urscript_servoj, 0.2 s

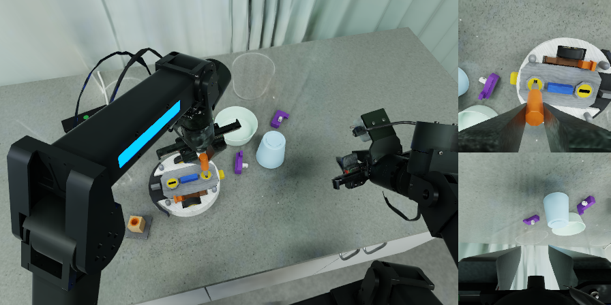R joints -25 45 28 -30 -22 -21, 248 -297 210, 71 7 -70, -10 100 1, 35. L joints -38 128 112 -71 0 -46, 347 -21 161, 0 -3 -100, -14 99 -2, 18. Camera 28 15 713, 50 -15 -85, -26 -96 1
servoj([-0.4326, 0.7908, 0.4933, -0.5167, -0.3760, -0.3684]) # right
rq_move(147) # right
servoj([-0.6684, 2.2292, 1.9486, -1.2424, 0.0065, -0.8068]) # left
rq_move(201) # left

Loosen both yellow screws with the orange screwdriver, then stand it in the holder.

rq_move(145) # right
servoj([-0.6703, 2.2311, 1.9473, -1.2391, 0.0059, -0.8311]) # left
rq_move(255) # left
